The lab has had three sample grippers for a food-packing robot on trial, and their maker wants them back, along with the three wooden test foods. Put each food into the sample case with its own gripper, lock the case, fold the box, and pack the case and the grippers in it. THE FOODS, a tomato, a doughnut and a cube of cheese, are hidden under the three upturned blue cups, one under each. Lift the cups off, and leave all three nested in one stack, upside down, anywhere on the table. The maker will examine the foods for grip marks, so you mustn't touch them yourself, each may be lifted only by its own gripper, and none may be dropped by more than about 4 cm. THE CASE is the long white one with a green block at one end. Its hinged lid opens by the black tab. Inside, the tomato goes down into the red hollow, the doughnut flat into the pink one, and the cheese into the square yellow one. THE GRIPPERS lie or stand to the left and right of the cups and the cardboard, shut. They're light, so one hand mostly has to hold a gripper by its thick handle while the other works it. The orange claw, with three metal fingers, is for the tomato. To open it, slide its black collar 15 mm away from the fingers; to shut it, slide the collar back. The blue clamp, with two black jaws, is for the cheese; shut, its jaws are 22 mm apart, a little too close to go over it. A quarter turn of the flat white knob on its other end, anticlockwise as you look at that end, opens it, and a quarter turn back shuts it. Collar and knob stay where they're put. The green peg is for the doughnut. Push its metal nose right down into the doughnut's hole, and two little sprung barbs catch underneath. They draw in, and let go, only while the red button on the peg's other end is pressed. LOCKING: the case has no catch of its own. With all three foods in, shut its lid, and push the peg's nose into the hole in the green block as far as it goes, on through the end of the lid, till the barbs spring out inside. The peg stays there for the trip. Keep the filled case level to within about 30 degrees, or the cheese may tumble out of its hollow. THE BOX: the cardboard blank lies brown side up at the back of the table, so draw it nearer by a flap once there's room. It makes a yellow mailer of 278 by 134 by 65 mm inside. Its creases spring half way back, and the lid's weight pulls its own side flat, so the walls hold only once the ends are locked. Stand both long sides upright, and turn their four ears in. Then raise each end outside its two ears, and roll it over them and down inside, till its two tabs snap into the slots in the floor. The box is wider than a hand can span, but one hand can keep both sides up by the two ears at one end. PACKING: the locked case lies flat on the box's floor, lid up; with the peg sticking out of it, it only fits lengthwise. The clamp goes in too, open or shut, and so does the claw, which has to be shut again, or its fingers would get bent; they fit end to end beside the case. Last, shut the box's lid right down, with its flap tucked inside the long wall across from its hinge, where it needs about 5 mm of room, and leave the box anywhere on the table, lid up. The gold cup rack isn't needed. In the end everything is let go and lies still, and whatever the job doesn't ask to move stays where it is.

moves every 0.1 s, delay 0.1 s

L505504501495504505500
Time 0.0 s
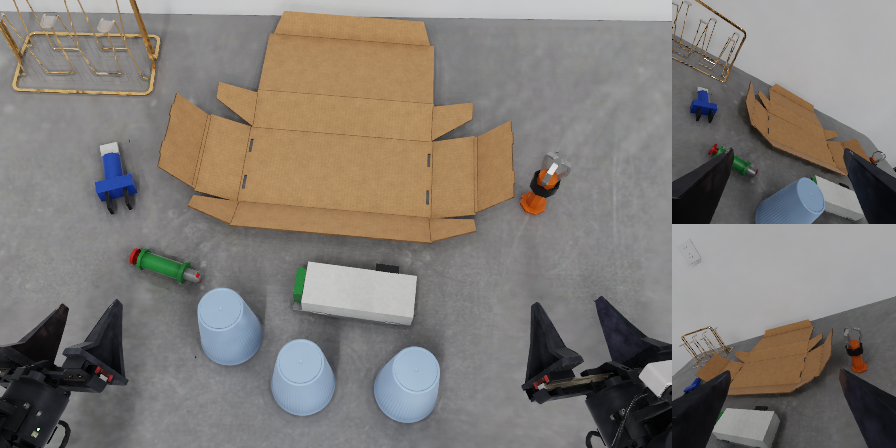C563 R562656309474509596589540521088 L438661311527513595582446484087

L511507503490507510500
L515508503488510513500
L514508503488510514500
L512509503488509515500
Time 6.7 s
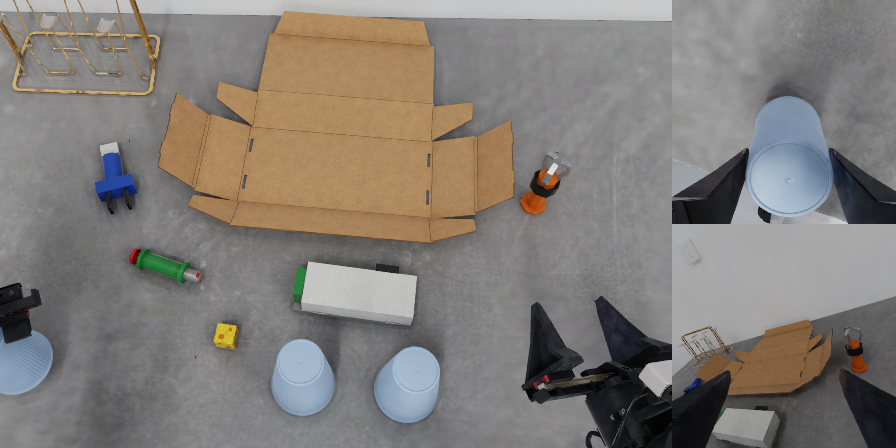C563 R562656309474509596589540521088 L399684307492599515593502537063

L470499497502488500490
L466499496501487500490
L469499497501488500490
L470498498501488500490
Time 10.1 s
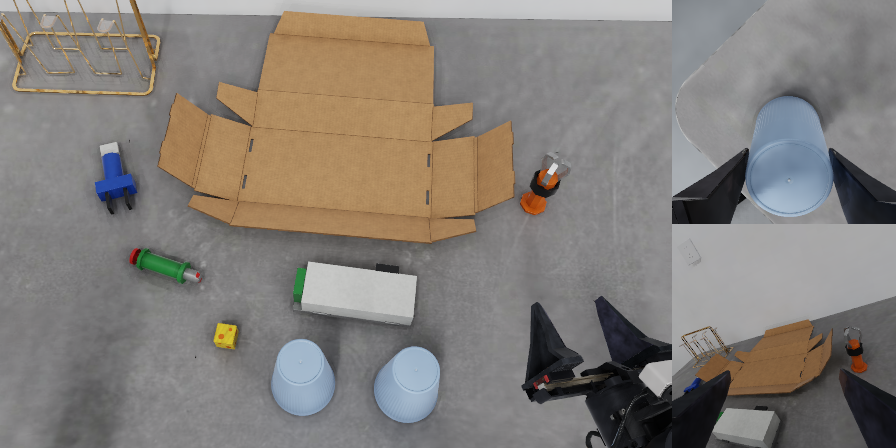C563 R562656309474509596589540521088 L366693302486598511566501575064

L501503500500500500512
hold
hold
hold
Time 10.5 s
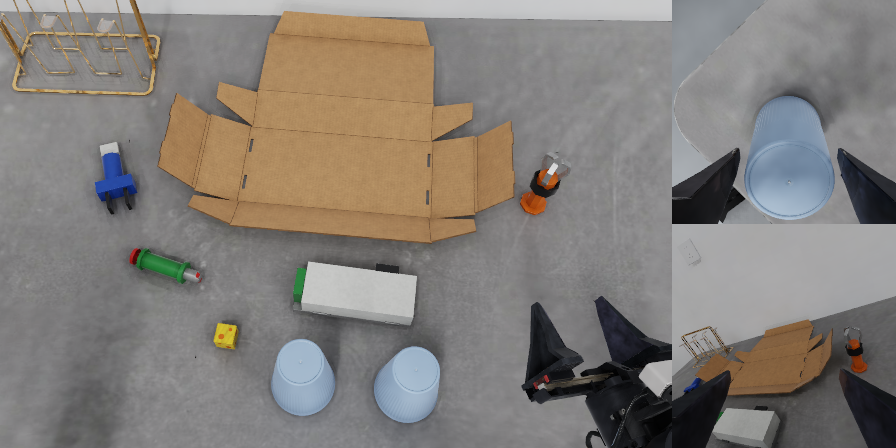C563 R562656309474509596589540521088 L366694302486598511566501575078

hold
L508479497500502500500
L515459495500504500500
L527464496500510500500
L537483497499515499500
L535497497498514498500
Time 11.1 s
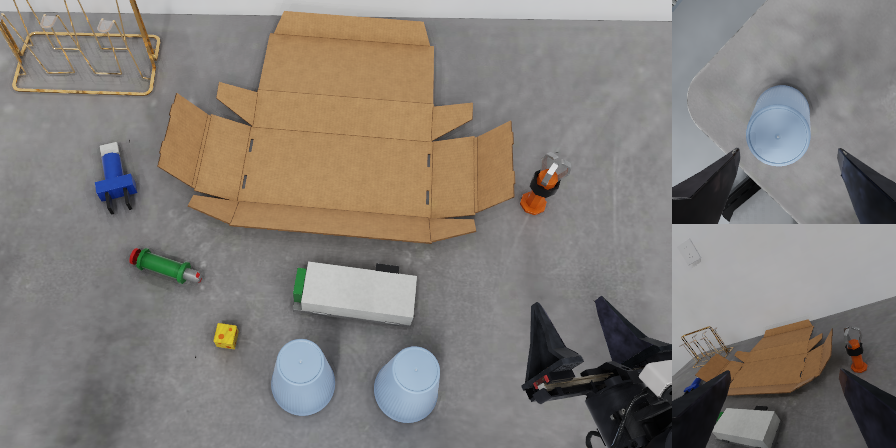C563 R562656309474509596589540521088 L372683301485598512571502570078

L534498498499514499500
L536499499500515499500
L533499499500514499500
L533499499500514499500
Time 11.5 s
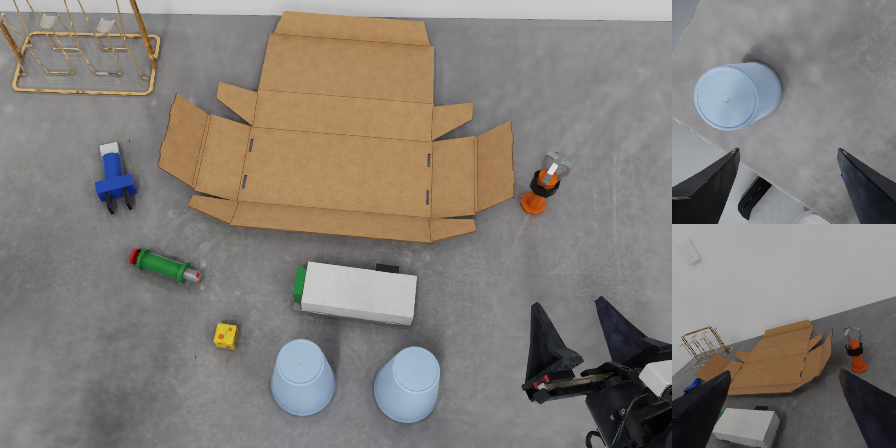C563 R562656309474509596589540521088 L385682301488598514583502556078

L537500500500516499500
L533499499500514499500
L532499499500514499500
L536499499500515499500
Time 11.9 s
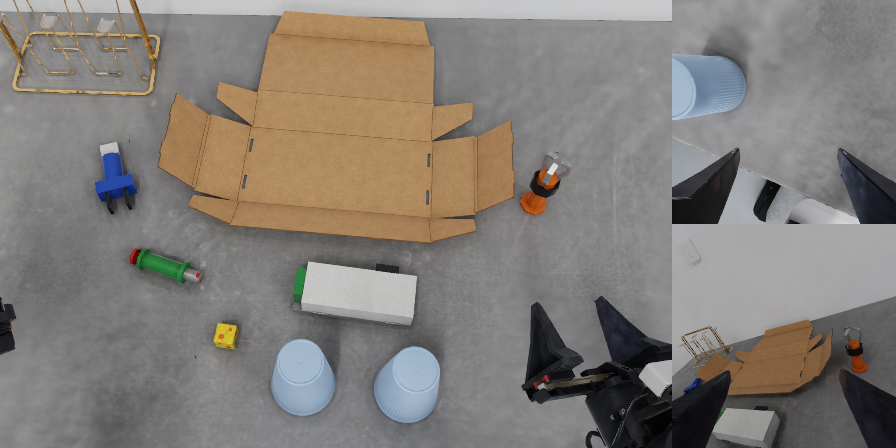C563 R562656309474509596589540521088 L398682301491598516592502539078

L532499498500513499500
L532500498499512500500
L535500498499514500500
L531499498500512499500
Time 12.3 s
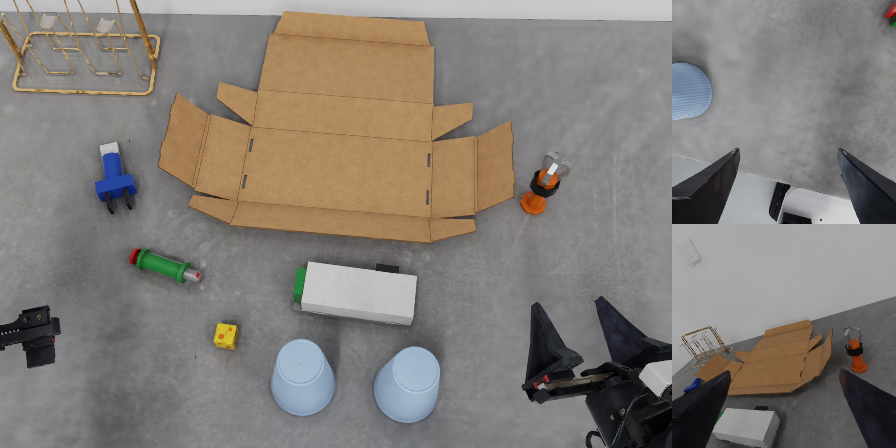C563 R562656309474509596589540521088 L410682301494598517598502521078

L531499498500512499500
L535499498500514500500
L531499498499512500500
L530499498499511500500
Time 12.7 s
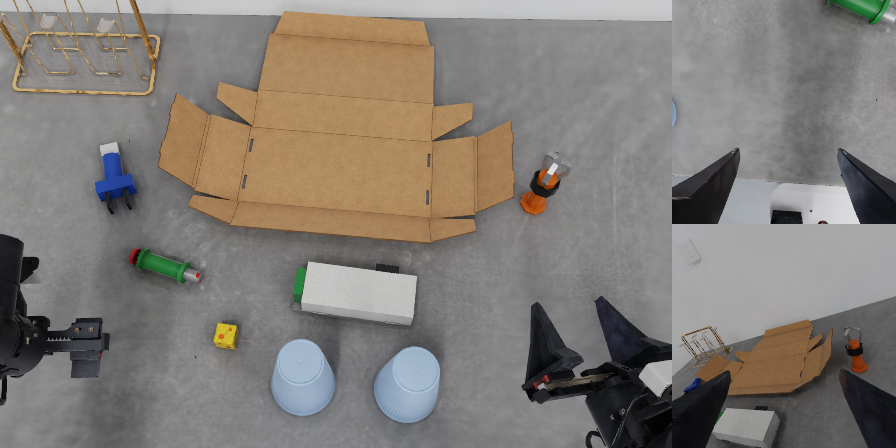C563 R562656309474509596589540521088 L422682301498598518600502504078

L533499499500513500500
L530497499500512500500
L530496501501512500500
L533496501501514500500
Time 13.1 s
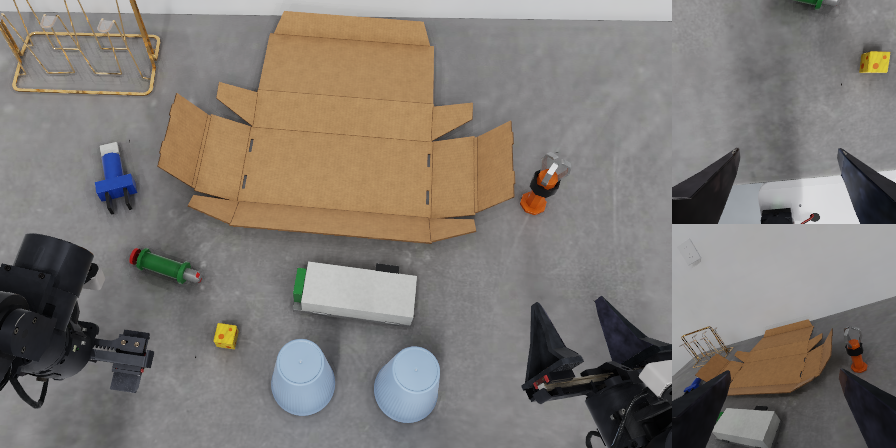C563 R562656309474509596589540521088 L435682300501599517599502484078

L530497501501512499500
L530497502501512500500
L534496502502514500500
L531496503502512499500
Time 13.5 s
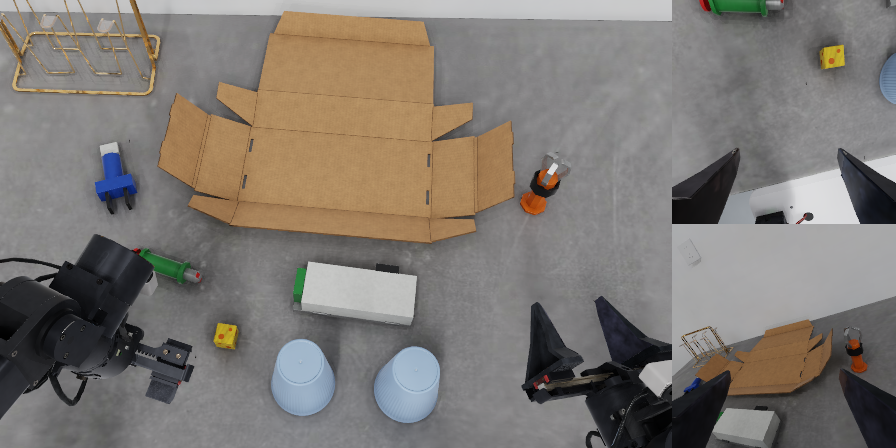C563 R562656309474509596589540521088 L447682300504599516594502467078

L531496503501512499505
L535497502501514500505
L532497501501513499500
L531497502501513499500
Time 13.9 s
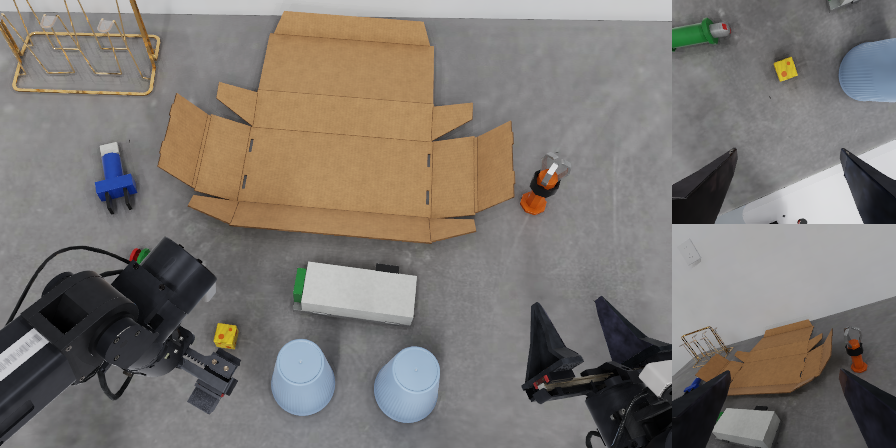C563 R562656309474509596589540521088 L458682300506599515588502452082

L535496502501514499500
L532497501501513499500
L532497501501514499500
L532497501501514499500
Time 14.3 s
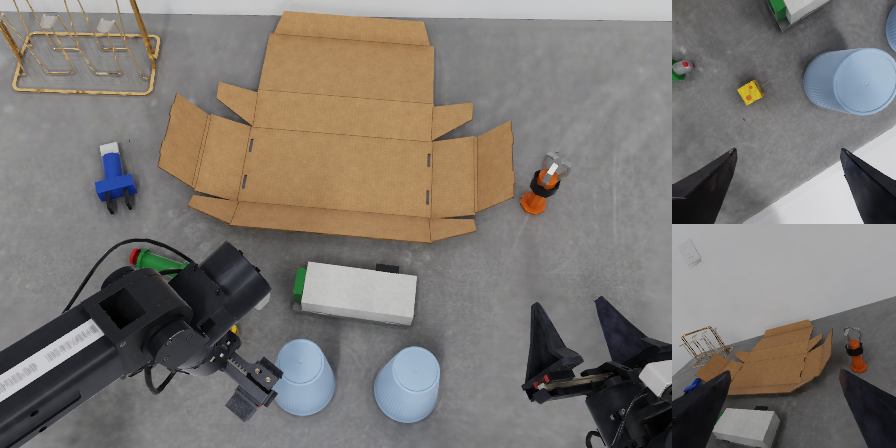C563 R562656309474509596589540521088 L472681301509599514577502437082

L532497500501514499500
L519497500500508499500
L515497501500507499500
L515497500500507499500
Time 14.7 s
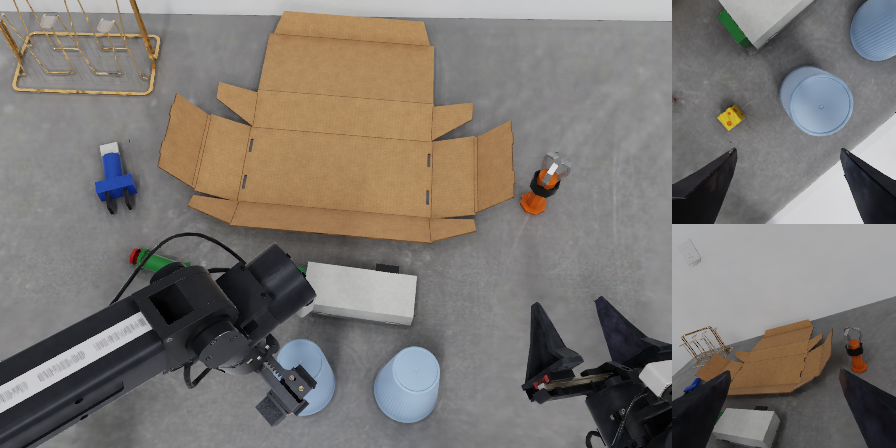C563 R562656309474509596589540521088 L481681301511598514568502427082

L516498499500507499500
L514498499500506499500
L512498500500505499500
L511498500500505499500
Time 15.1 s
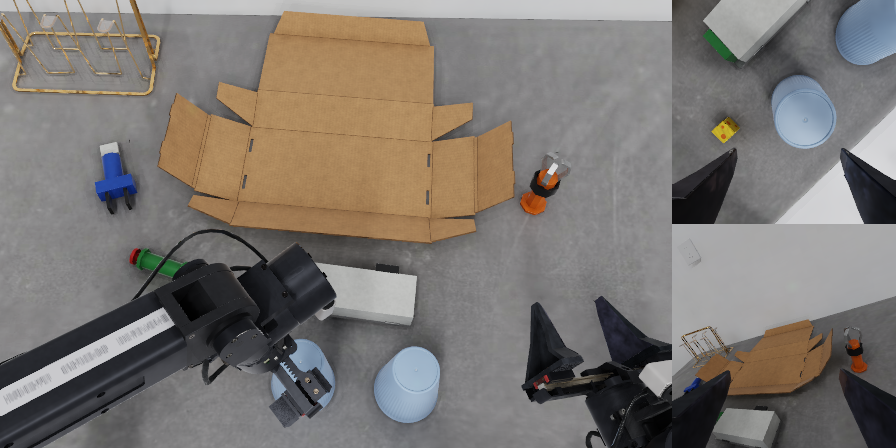C563 R562656309474509596589540521088 L485681301512598513563502422082

L510498500500505499500
L510498500500504499500
L510498500500504499500
L507498500499503499500
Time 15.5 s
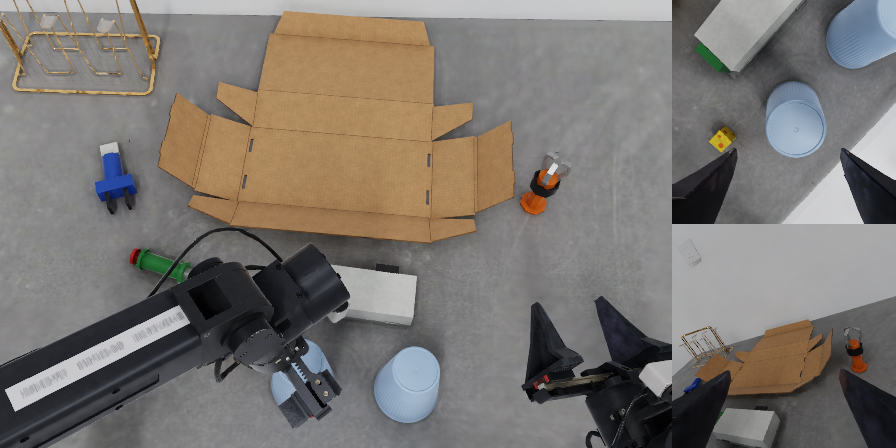C563 R562656309474509596589540521088 L489681301513598512559503419082

L504498500
L502498500
L502498499
L502498499
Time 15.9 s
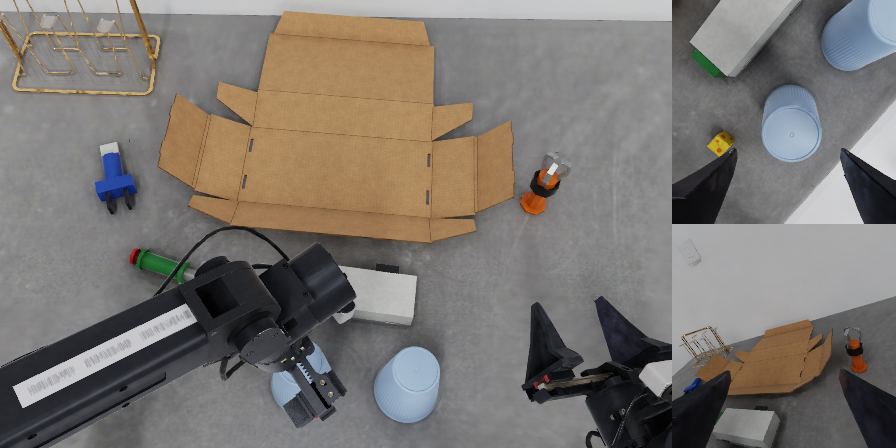C563 R562656309474509596589540521088 L490681301513598512557502418082

hold
hold
hold
hold
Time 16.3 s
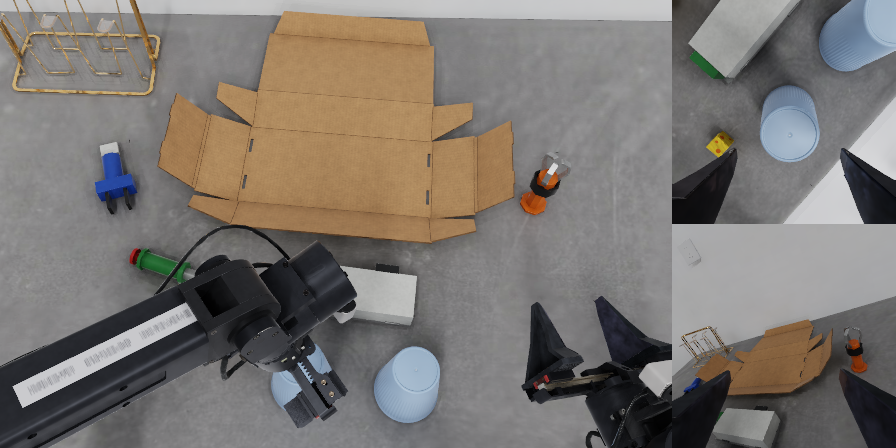C563 R562656309474509596589540521088 L490681301514598511557502418082

L502513502
L505525503
L507534504
L508534505
L506521504501500499470
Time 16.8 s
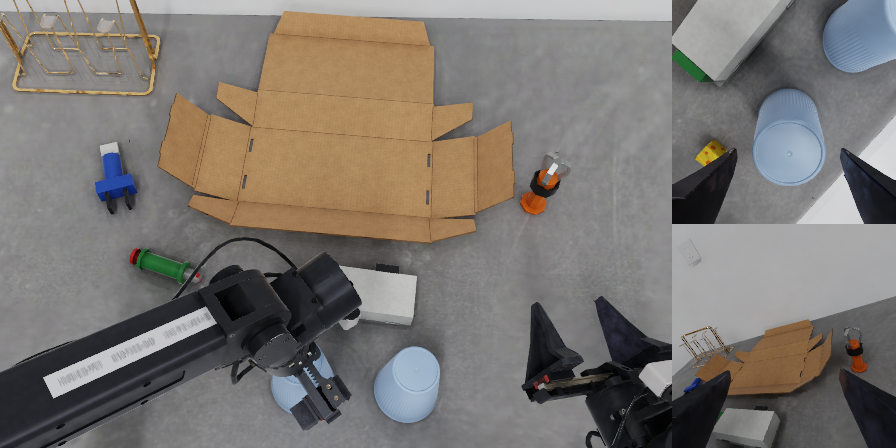C563 R562656309474509596589540521088 L492690301513599511557501418082

L503509502501500499470
L501501501501500499481
L500501500501500499490
L500501500501500500490
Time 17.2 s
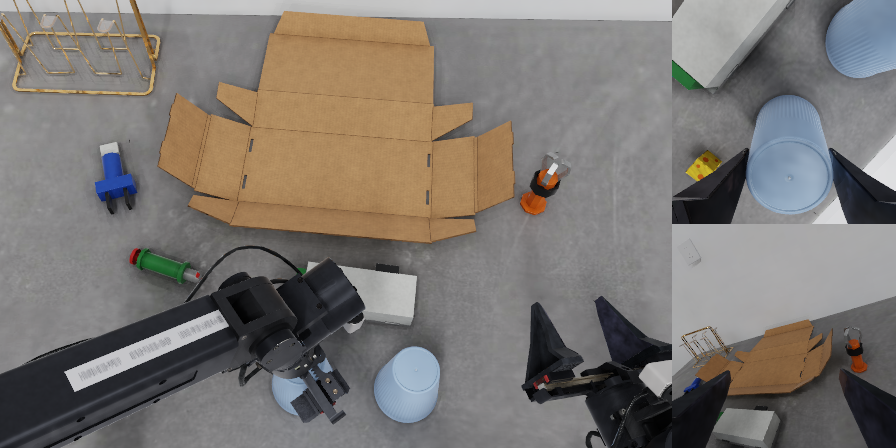C563 R562656309474509596589540521088 L493693302513598511557501418062

L500501501501500500490
L498486501
L496471500500498500490
L494460500
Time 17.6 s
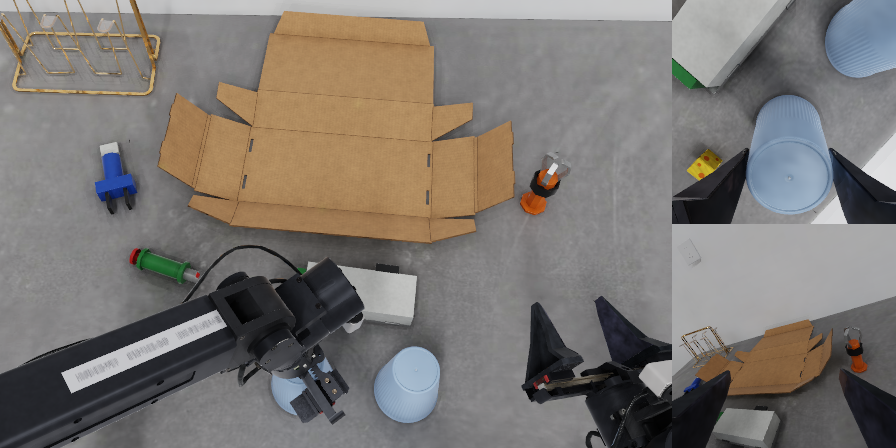C563 R562656309474509596589540521088 L493691302514598511557501418062

L495473499
L481484498500493501490
L468487499500487501490
L464486500500485501490
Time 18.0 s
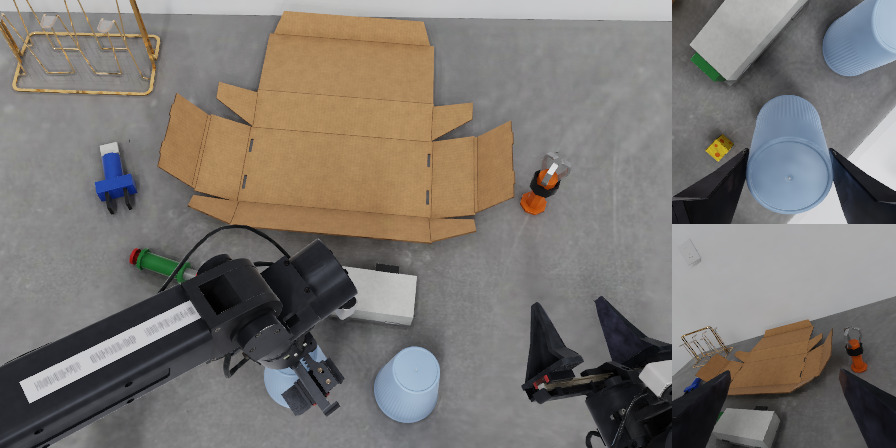C563 R562656309474509596589540521088 L491682302514598512559501419062

L463489500499485501490
L461491499499484501490
L464490498499485501490
L464491498500485501490
